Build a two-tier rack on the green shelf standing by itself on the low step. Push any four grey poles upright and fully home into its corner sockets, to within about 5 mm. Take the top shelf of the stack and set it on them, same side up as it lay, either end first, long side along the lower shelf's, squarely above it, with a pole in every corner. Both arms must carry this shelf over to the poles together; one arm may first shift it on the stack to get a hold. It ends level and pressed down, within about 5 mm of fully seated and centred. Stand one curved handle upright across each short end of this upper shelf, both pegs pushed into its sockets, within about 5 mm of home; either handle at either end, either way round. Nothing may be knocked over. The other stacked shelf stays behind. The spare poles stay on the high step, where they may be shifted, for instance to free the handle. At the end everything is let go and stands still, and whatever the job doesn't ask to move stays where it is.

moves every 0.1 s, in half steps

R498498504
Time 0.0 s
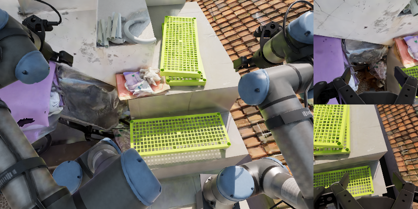C555 R591630382502588547600499497088 L405628388501588547600500497087

R492496511498504504500
R483492523496510507500
R473488538494516511500
R464484551494520515500
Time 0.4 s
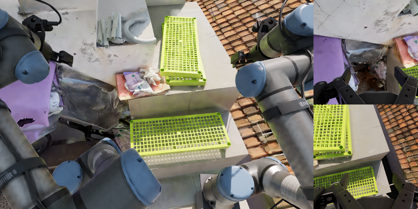C555 R588628386501589545599504490088 L405628388501588547600500497087

R453484563492524519500
R446484573490530519500
R436486584487534520500
R428490593486538522500
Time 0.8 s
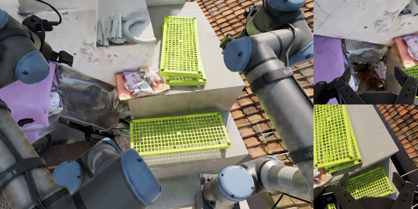C555 R578626399498592539595515471088 L405628388501588547600500497087

R420498600485540524500
R415504606482542525500
R407514612481546524500
R401522615481548524500
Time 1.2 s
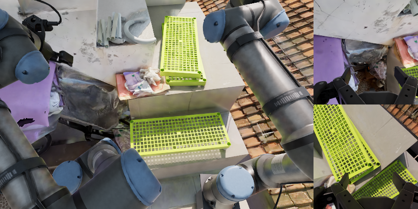C555 R564626416493595532582523448088 L405628388501588547600500497087

R395532614480550521500
R393544613478550520500
R390552610477550517500
R390562607478550516500
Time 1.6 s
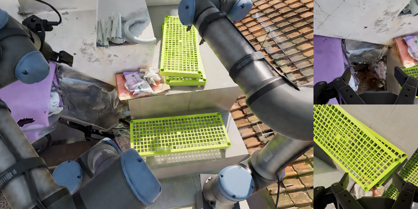C555 R545633437489597522558524422088 L405628388501588547600500497087

R391568601479550514500
R393576593477550513500
R397582584478548511500
R405584574479544509500
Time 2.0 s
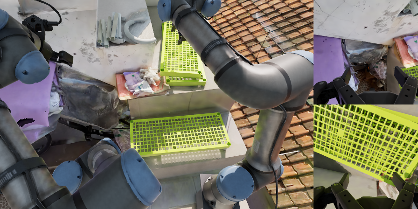C555 R523647455486598511526515405088 L405628388501588547600500497087

R411584566481542506500
R418580556482538504500
R427574548485534503500
R440566536486528504500
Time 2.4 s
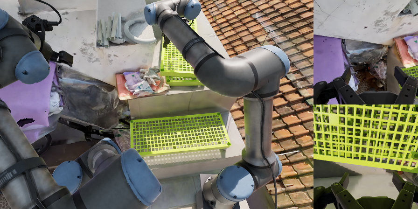C555 R510659464485599505505506400088 L405628388501588547600500497087

R451556529487522502500
R465544520491516500500
R477528513496510500500
R491514504
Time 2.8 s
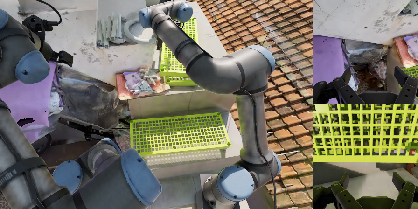C555 R503667468484599501493500400088 L405628388501588547600500497087

R496506503
R499504502
R499504502
hold
R500504500
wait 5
R500512500500500500487
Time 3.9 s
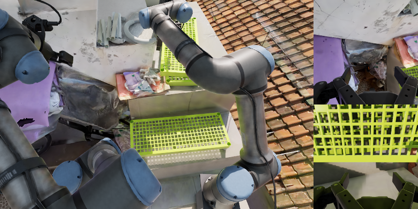C555 R503668469484599501493500400088 L405628388501588547600500497087

R500524500500500500487
R500534500500500500488
R498534499
R498532499
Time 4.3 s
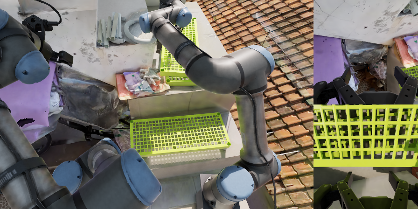C555 R503674469484599501493500400075 L405628388501588547600500497087

R498532499
R500532500
R500526500
R505512498
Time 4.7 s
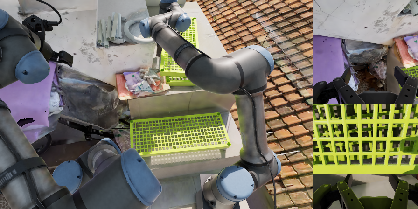C555 R503679468484599501493500400075 L405628388501588547600500497087

R510502498
R517492498
R519482499500498500500
R522474498500496500500
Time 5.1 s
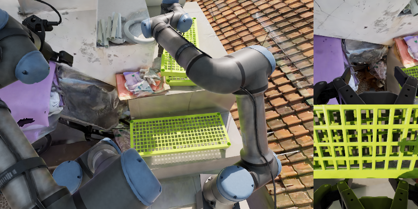C555 R505679468485599500494499400075 L405628388501588547600500497087

R524474497500494500500
R529474497502494501500
R531478496502492501500
R524484497502494501500
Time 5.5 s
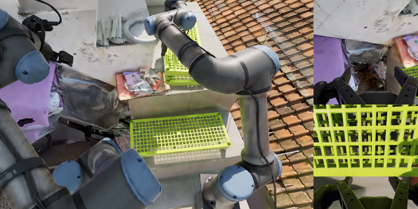C555 R510677468485599499498499400075 L405628388501588547600500497087

R527488496502494501500
R530490495502494501500
R536490496502492501500
R536492496500490500500
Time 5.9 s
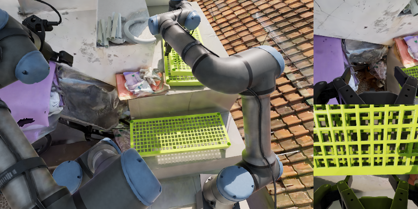C555 R515677467484599499502499400075 L405628388501588547600500497087

R536492496500490500500
R537492494500492500500
R531490496502494501500
R531490496502492501500
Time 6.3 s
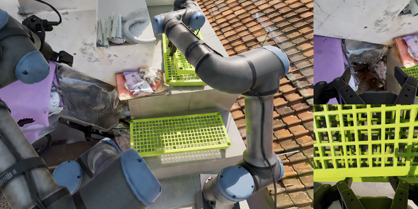C555 R521677466484599498507499400075 L405628388501588547600500497087

R531490496502492501500
R536492496502492501500
R537492494500492500500
R536492496500490500500
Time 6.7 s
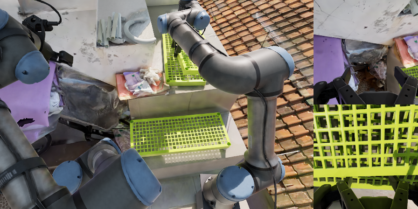C555 R526677466484599497512499401075 L405628388501588547600500497087

R534490495500490500500
R533490497503492499500
R510470494
R487452495
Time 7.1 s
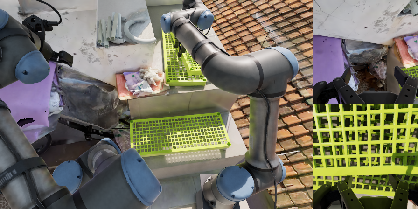C555 R530676465485599496517499401075 L405628388501588547600500497087

R477408497
R485382499
R496410498
R498458499
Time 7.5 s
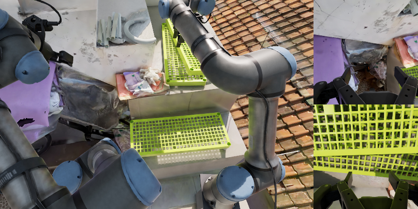C555 R528661465485599497517499401075 L405628388501588547600500497087

R501494498
R500490500
R500492500
R501492498
R501492498
R501494498
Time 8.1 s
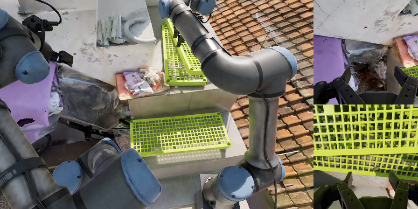C555 R528660465485599497517499401075 L405628388501588547600500497087

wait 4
L502500501
L503502506497502505500
L509504514493504512500
L512504524492506520500
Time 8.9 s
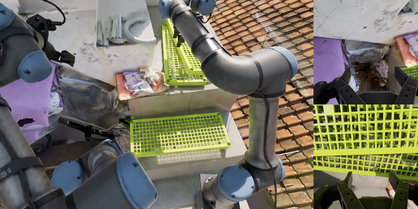C555 R528660464485599497517500401075 L406629389499589546600503496087

L519500533493506526500
L527496543496508529500
L539490554500508534500
L554482565504506536500
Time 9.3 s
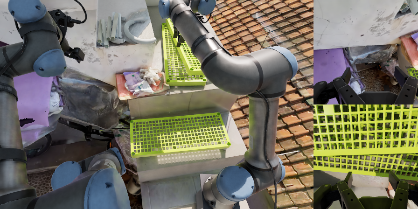C555 R528660464485599497517500401075 L411628396485589543598520491087

L571472571512506538500
L587462571517504536500
L605456567523506533500
L620452556528504528500
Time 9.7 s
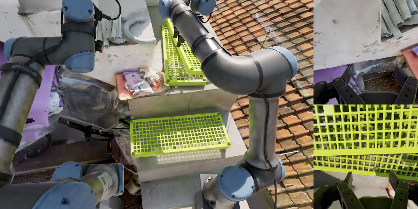C555 R528660464485599497517500401075 L428621410466577554589545492087

L626450544531504523500
L626452530534504518500
L620454518529504513500
L604462505527504509500
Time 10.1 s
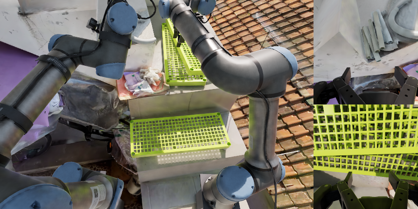C555 R528660464485599497517500401075 L448614415460562567584555499087

L581470500520502506500
L549482497514502503500
L522494500
L504498500
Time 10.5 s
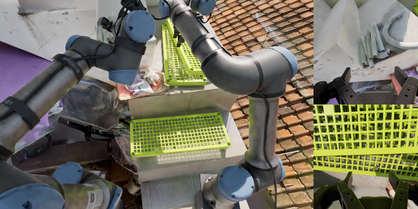C555 R528660464485599497517500401075 L459609415459554574582557503087

hold
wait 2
L500506522
L499518579
L493536646503500499500
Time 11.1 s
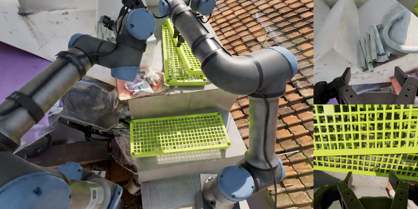C555 R528660464485599497517500401075 L459611423459554574582557503087

L482554685504500500500
L471560679506500501500
L473548628
L485524562
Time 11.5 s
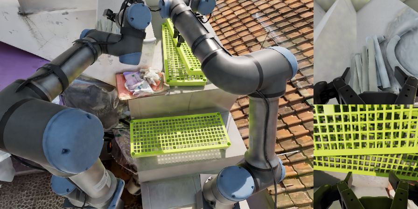C555 R528660464485599497517500401075 L455621451459552575582557505087

L496506516
hold
hold
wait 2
L499502502500500500460
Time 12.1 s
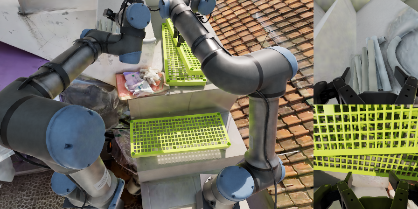C555 R528660464485599497517500401075 L454621452459552575582557505087

L497504501500500500460
L497506501500500500460
L496506500500500500460
L497506501500500500471
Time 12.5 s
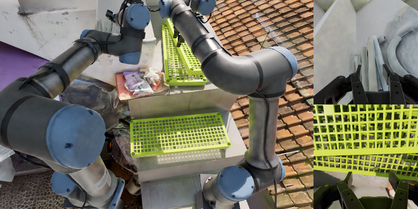C555 R528660464485599497517500401075 L454622452459552575582557505038

L496506500500500500481
L497506501500500500495
L496506500
L497506501
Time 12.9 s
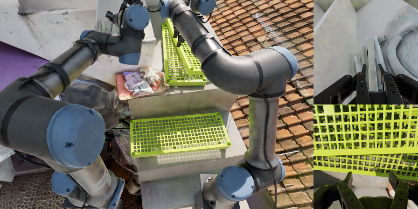C555 R528660464485599497517500401075 L454622452459552575582557505026

L497508501
L497506501
L496506500
L496508500
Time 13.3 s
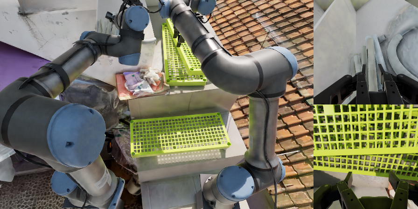C555 R528660464485599497517500401075 L453623452459552575582557505026

L497508501
L497506501
L497506501
L496506500
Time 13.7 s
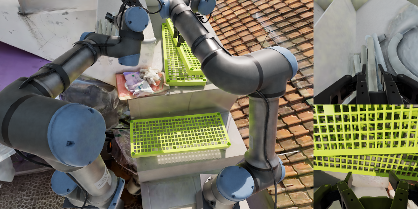C555 R528660464485599497517500401075 L453624453459552575582557505026

L496508500
L496508500
L497506501
L497506501
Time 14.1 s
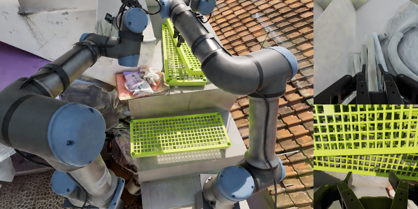C555 R528660464485599497517500401075 L452625453459552575582557505026

L497506501
L496506500
L496506500
L496508500
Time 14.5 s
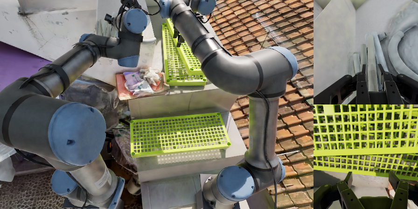C555 R528660464485599497517500401075 L452626453459552575582557505026

L497506501
L497506501
L497506501
L496506500
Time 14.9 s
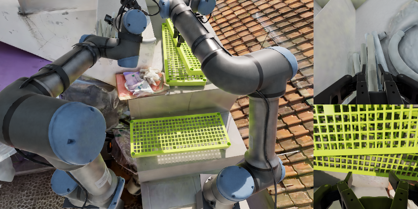C555 R528660464485599497517500401075 L451626453459552575582557505026

L496506500
L496506500
L497506501
L498504499
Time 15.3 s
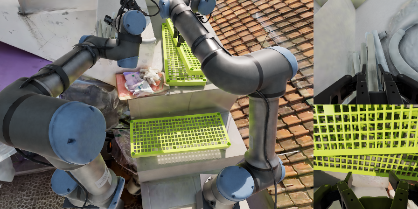C555 R528660464485599497517500401075 L451627453459552575582557505026

L498506499
L496506500
L496506500
L496506500
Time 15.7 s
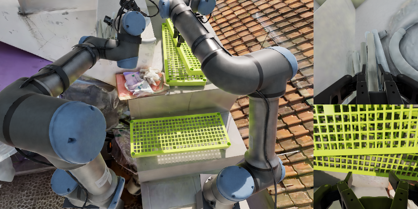C555 R528660464485599497517500401075 L450628453459552575582557505026

L496506500
L496506500
L496506500
L498504499
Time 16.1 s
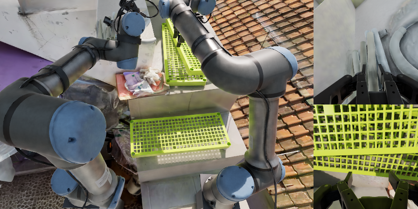C555 R528660464485599497517500401075 L450629453459552575582557505026

L497504501
L497506501
L496506500
L496508500
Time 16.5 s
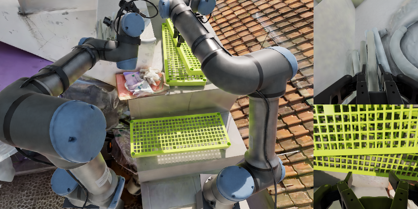C555 R528660464485599497517500401075 L449629453459552575582557505026

L496506500
L498504499
L498504499
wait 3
L500502500500500500495
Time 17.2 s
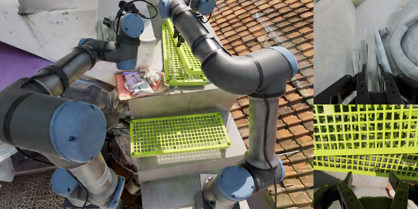C555 R528660464485599497517500401075 L449630453459552575582557505026

L500500500500500500495
L500500500500500500474
L500498500500500500478
L500498500500500500480
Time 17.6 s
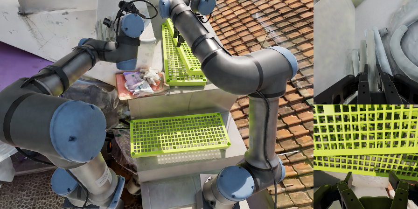C555 R528660464485599497517500401075 L449630453459552575582557505019

L500498500500500500481
L500498500500500500481
L500498500500500500481
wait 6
L507482499
L514464499
L530428482
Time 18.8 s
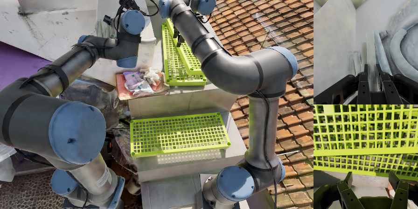C555 R528660464485599497517500401075 L450626453459552575582557505019

L541406465
L532430469
L514470487
hold
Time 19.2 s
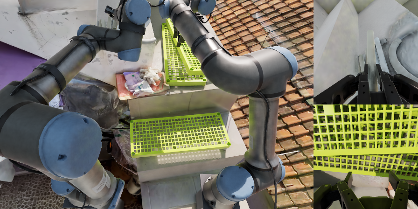C555 R528660464485599497517500401075 L455615449459552575582557505019

hold
L506504492499502502490
L518506471494506503490
L538508436485512510490
L553512399478518516490
L564518366473524522490
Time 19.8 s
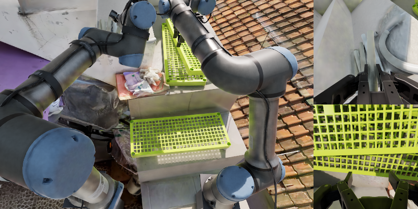C555 R528660464485599497517500401075 L462617436462556573578562493019

L562524338468528526490
L555528314463532532490
L542534296463538537490
L525538285461540540490
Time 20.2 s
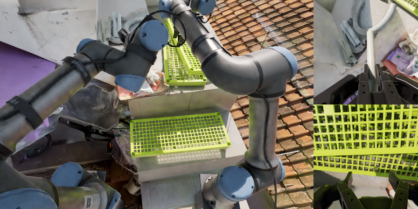C555 R528660464485599497517500401075 L471622402464565567559571463019

L504544283462542543490
L483546288464544547490
L463548300467544546490
L447548316471544546490
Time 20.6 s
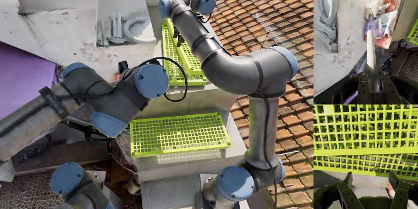C555 R528660464485599497517500401075 L468631365463569562524572435019

L436548338474540545490
L432546363479538541490
L433540390481532535490
L441532415484528530490
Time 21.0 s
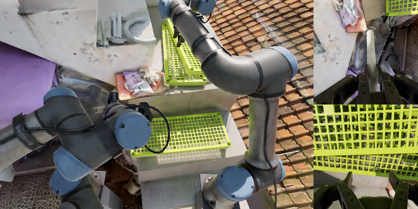C555 R528660464485599497517500401075 L457638342460568562494565424019

L453526439490522524490
L471516465494514515490
L487508486499506506490
L496500498
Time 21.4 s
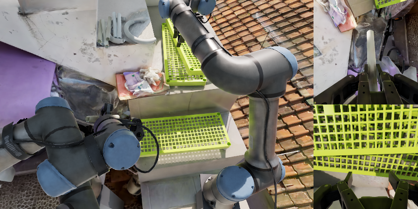C555 R528660464485599497517500401075 L451641334459566562479560423019

L498500499
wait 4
L504504502499500502490
L512510511495502504490
L525522525494506508490
L538534540490510511490
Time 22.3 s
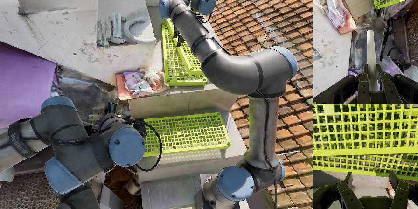C555 R528660464485599497517500401075 L453643336458567562477558422019

L547548552489512512490
L552558564485516515490
L553570571484518518490
L549580578482520522490
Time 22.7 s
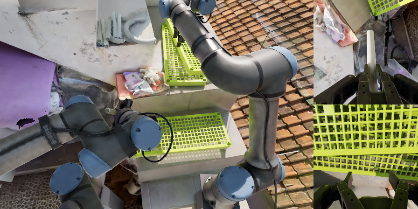C555 R528660464485599497517500401075 L461652346458568560464549420019

L543590581482520522490
L536596582480522521490
L527600582479524523490
L517600579479524523490
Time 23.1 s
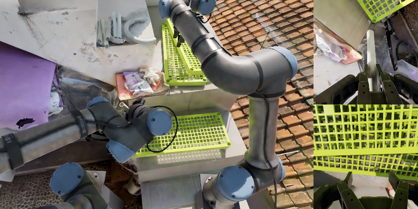C555 R528660464485599497517500401075 L469669361456569558448533421019

L507602576481524524490
L499598567482524522490
L492594559483524520490
L485584551484522518490
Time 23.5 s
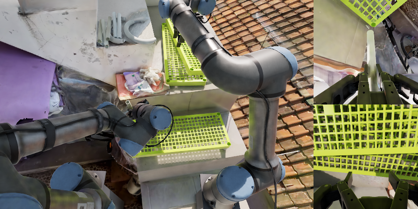C555 R528660464485599497517500401075 L469689375455569557431514429019

L482576543484518517490
L481566535487516516490
L482554525489512512490
L485540519493510510490
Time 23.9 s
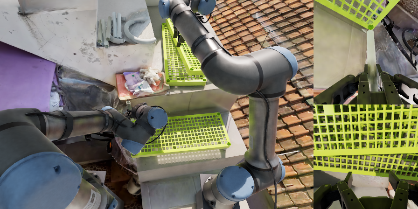C555 R528660464485599497517500401075 L465700381454569556424502435019

L490524511495506504490
L495510504
hold
hold
